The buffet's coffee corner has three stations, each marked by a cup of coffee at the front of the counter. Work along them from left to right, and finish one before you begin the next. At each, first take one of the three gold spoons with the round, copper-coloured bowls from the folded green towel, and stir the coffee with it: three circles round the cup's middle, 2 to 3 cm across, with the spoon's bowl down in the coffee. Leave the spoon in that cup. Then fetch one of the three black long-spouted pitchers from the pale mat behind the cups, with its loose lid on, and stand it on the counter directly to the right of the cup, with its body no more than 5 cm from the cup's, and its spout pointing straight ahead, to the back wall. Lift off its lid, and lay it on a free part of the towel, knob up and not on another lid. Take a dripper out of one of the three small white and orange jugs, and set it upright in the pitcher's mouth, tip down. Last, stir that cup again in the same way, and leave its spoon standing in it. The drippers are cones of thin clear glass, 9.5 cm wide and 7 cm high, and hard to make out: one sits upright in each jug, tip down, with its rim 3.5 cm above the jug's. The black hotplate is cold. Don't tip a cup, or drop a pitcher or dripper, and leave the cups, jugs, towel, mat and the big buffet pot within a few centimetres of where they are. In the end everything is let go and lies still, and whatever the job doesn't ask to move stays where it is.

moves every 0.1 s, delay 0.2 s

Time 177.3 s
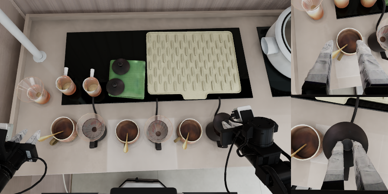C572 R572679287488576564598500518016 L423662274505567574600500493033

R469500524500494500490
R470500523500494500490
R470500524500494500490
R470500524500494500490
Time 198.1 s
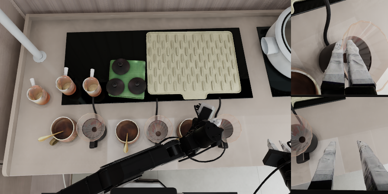C572 R607670269514566573598500481034 L572692291568550554574451453007

L499505501
L499503501
L499503501
L500501501
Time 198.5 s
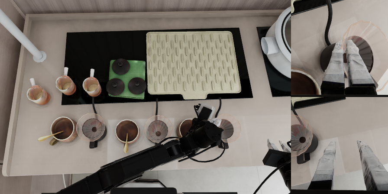C572 R607670269514566573598500481034 L572693291568551554574451453007

L500501501
hold
L500500501500500500519
L500500501500500501519
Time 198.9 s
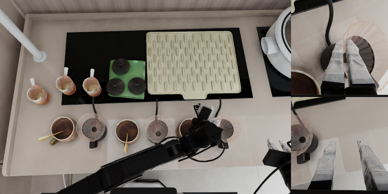C572 R607670269514566573598500481034 L572693291567551553574451454007

L500500500500500501514
L500502500
L499504500
L499502500
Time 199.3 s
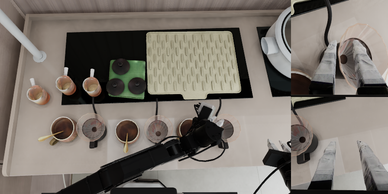C572 R607670269514566573598500481034 L572692291568550554574451453024

hold
L492488494
L484477488
R487503500497502501500 L473470487500498501500
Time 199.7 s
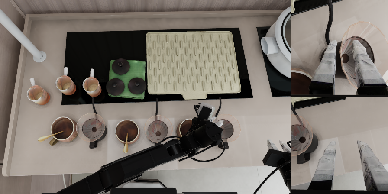C572 R607670269514566573598500481034 L572694291567552553574452454024

R475506499495504502500 L468463489501497500500
R461506501495499502500 L465466491502497500500
R459506501495499502500 L463471493502497501500
R458507501494499503500 L462475494502497501500
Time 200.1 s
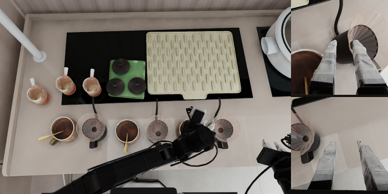C572 R602671269519570568596501473034 L562690287563555554578455456024

R457507502493499503500 L462475495502497501500
R457509502492498502500 L462477496501497501500
R459509501492499502500 L461478497501496501500
R461508500492500502500 L460480499502496501500
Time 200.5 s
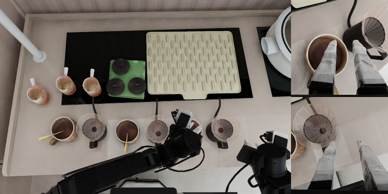C572 R588674268519576562594503467034 L549686284559558557581459458024

R462508501492501501500 L461481498502496501500
R462508501493502501500 L460482498502496502500
R463508500493502501500 L460482498502496502500
R463508500493502501500 L460483498502497502500
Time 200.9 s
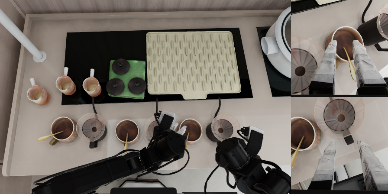C572 R574677268518583553593504463034 L535683283553560560585463462024

R463508500493502502500 L460483498501497502500
R463508500493503502500 L460484498501496502500
R463508500493503502500 L460484499502496502500
R463508500493503502500 L460485498502496502500
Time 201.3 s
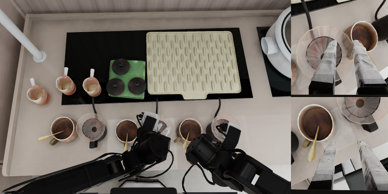C572 R561680268519588545590503457034 L521680282548562562588467465024

R464508500493503502500 L459486498502496502500
R469506500494502501500 L459486497502497502500
R474505500495502501500 L459486498502496502500
R485503499497501501500 L460486498502496502500
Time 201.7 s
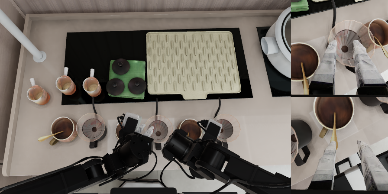C572 R547683268518592535588501452034 L507677281542564565591472469024

R494501500 L460486498502496502500
L459487497501496502500
L459487497501496502500
L459486498502496502500
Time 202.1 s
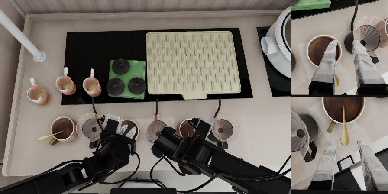C572 R542684268518593532587500451034 L493675280536565567593477473024

L460487498502497502500
L460487497502497502500
L459488497502496502500
L459488497502496502500
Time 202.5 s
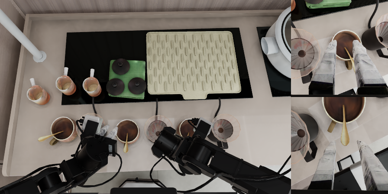C572 R542684268518593532587500451034 L478672279529566569595482476024

L460488496502496502500
L460488496502496502500
L460489497502496502500
L459489497502495502500
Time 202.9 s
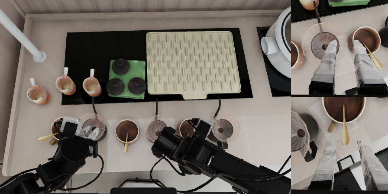C572 R542684268518593531587500451034 L464670278523567570597488480024

L458489497502495502500
L458489497502495502500
L457489497502494502500
L457490496502494503500
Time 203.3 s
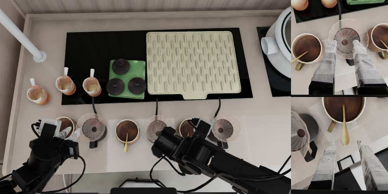C572 R542684268518593531587500451034 L450667277518568571598492483024

L460490497502494503500
L471492498502494501500
L475493499502494501500
L478495498502497502500
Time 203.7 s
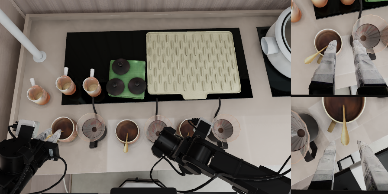C572 R542684268518593531587500451034 L437665275512569572599496486024

L478495498502496502500
L481495498501496501500
L487496498
L489496499
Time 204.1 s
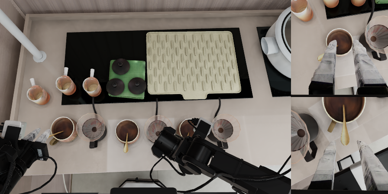C572 R542684268518593531587500451034 L430664275509568573599498489024

L491497499501498501500
L490497499
L491497498
L491497498501499501500
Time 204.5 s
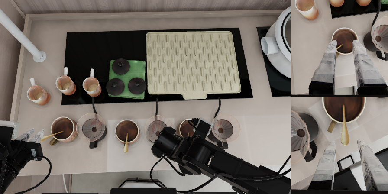C572 R542684268518593531587500451034 L426663275507568573600499491024

L492497499
L495498499
L498498499
hold
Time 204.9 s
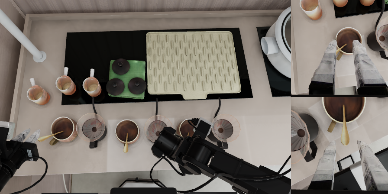C572 R542684268518593531587500451034 L424663275506568573600500492024

hold
hold
hold
hold
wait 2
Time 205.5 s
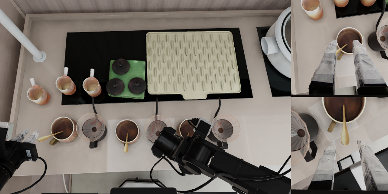C572 R542684268518593531587500451034 L423663274506568573600500492024

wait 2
R499510497501499499500
R497519494501497497500
R499516494501497497500
R500514496501498497500
R500515498501498498500
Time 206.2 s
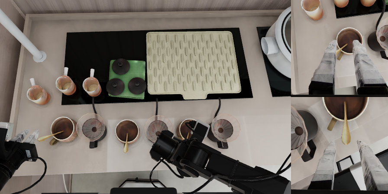C572 R541687266518593532588499453034 L423662274506568574600500492024

R500515497501498498500
R501511498501498498500
R501509500
R502508502500499498500
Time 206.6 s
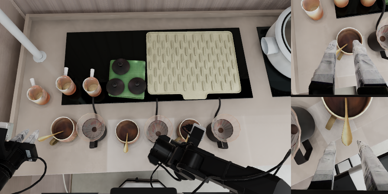C572 R541692265519592534589499455034 L423662274506568574600500492024

R502509502
R503509502501499498500
R503509503
R504508503
